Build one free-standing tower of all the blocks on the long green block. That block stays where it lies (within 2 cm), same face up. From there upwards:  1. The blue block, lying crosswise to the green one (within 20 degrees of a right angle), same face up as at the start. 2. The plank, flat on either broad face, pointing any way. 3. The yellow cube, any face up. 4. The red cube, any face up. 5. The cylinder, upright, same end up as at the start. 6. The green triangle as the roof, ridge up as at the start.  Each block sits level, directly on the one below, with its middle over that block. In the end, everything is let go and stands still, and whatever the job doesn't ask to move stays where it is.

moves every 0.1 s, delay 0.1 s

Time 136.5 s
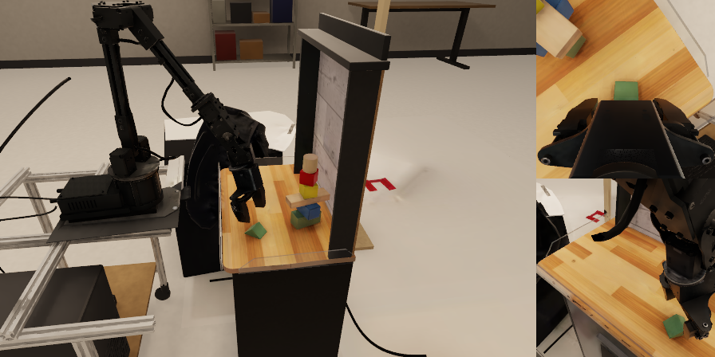C531 R493608390523596486548501588051

R499505499
R499502500
hold
hold
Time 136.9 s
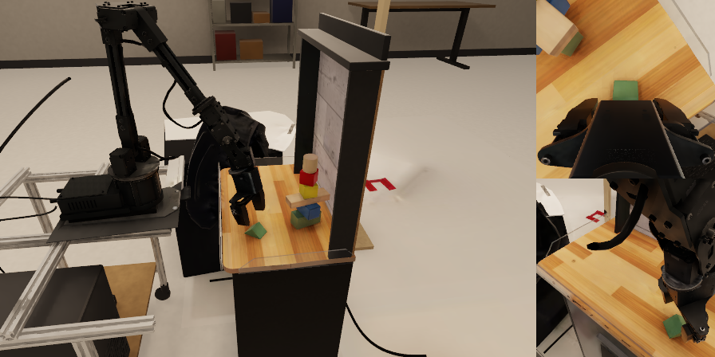C531 R493610390523596486548501587051

R505506498
R511512495500501500500
R511515496
R510514496
R506510497
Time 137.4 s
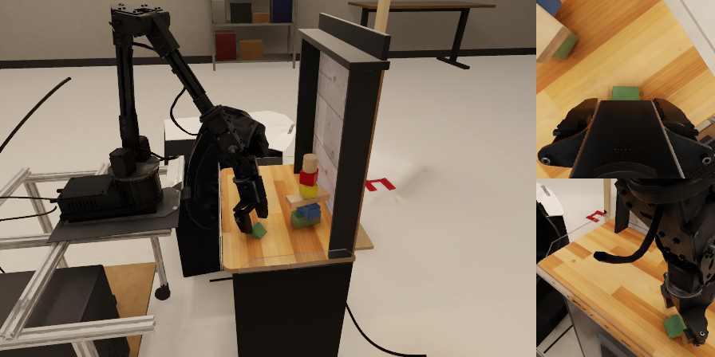C531 R495615389521597486549502587051

R504506498
R504502499499501499466
R504500499499501499466
R503499500500499499480
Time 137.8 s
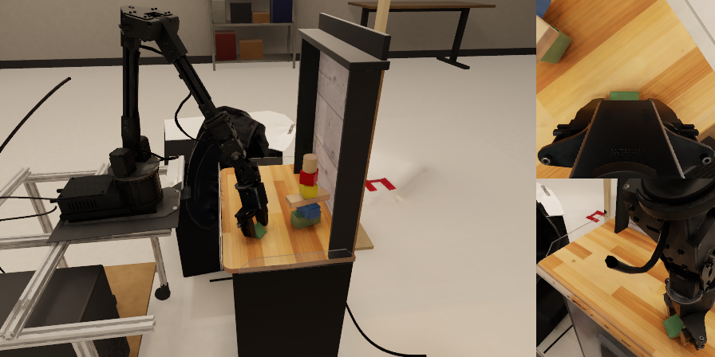C531 R495617388520597485550502586028

R503499500500499499490
R504499500500500499490
R503499500500500499490
R502490500
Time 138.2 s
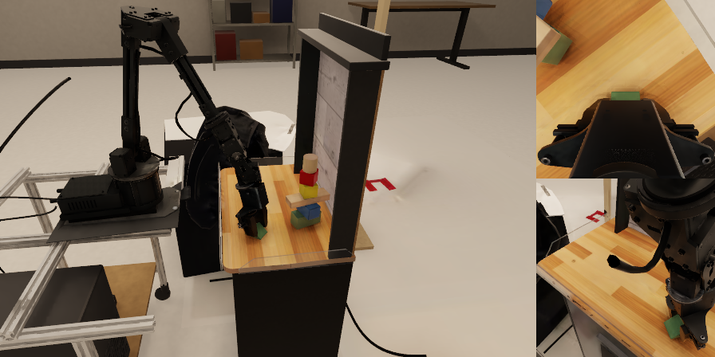C531 R496617388521597486550502587028

R501480500
R503466500
R505456500
R510450499
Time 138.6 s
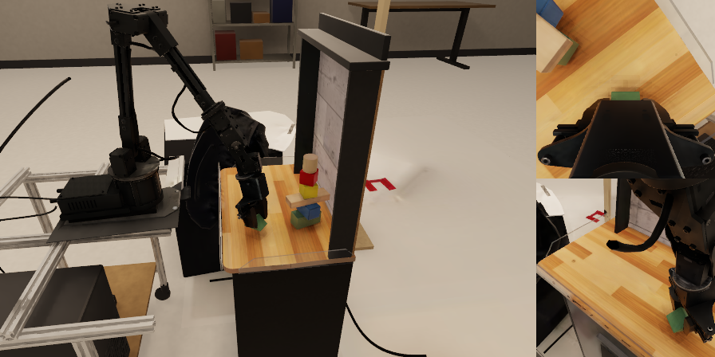C531 R496607388520597486550502587028

R513448499500498498490
R517449500500496498490
R519450500500496498490
R522453502500494498490
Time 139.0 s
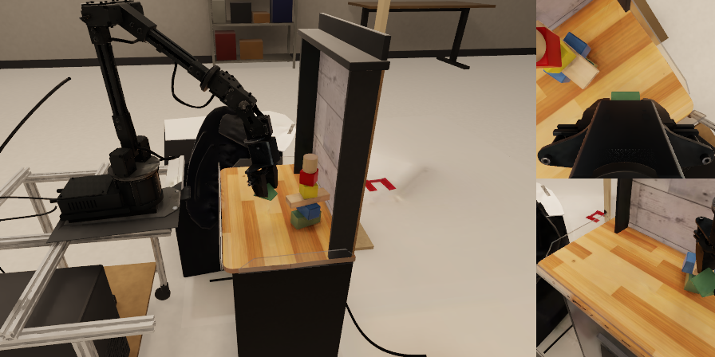C531 R503588387521597486547502588028

R525454504500492498490
R527461508500488499490
R529468512500484500490
R526481516501482501490
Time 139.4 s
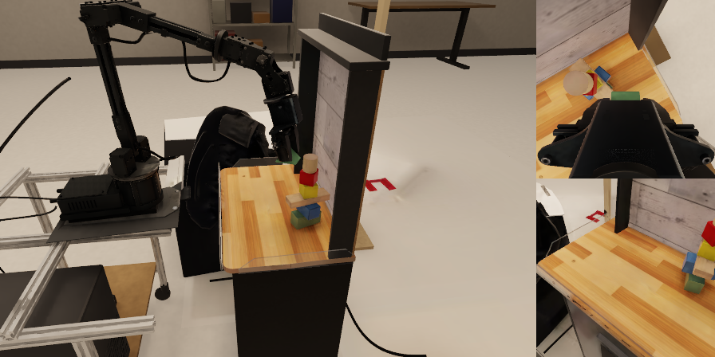C531 R514570388526596489533502594028

R521492518501482501490
R510498513501489502490
R506504513501490502490
R505507513500489502490
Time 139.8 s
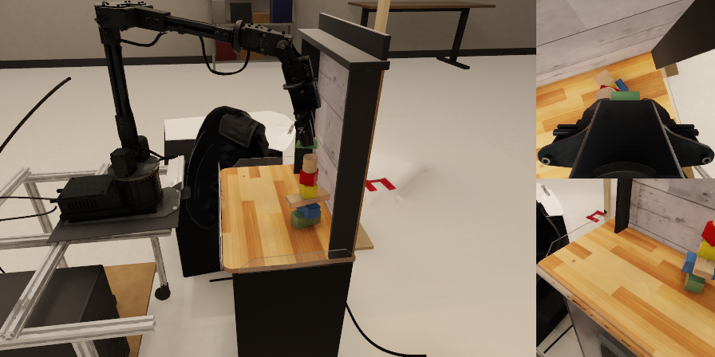C531 R520569392527596495515501599028

R506507514500490501490
R504505511501492501490
R502505507501495500490
R501507505500497500490
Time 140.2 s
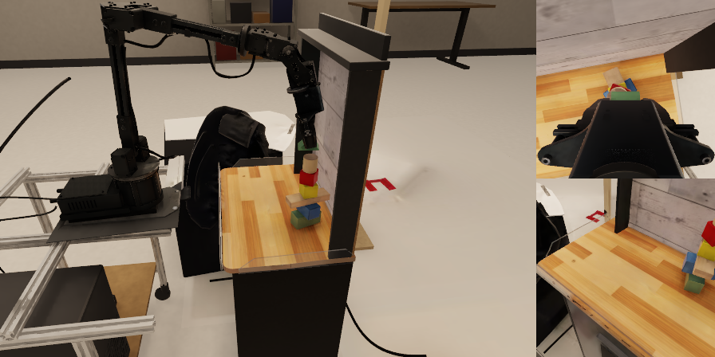C531 R521571395526597497505501600028

R501507505
R500508505500497501490
R499510505500497501490
R499509504
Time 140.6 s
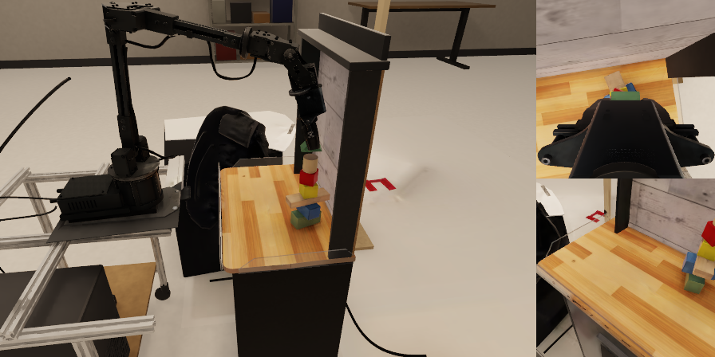C531 R523573396528596497503502600028

R499506505
R499503504
R498502504
R499502504
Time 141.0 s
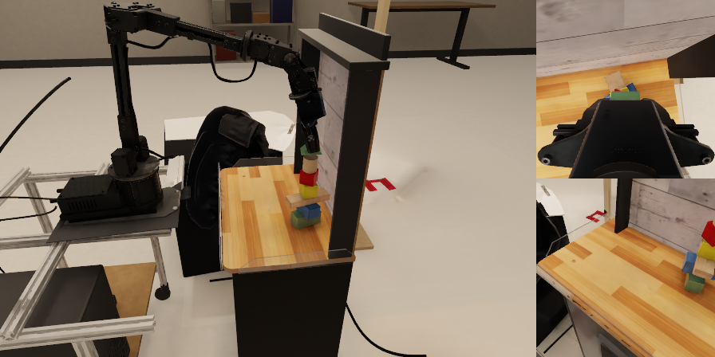C531 R523574396527596497503502600028

R499502504
R499502504
R499502503
hold
hold
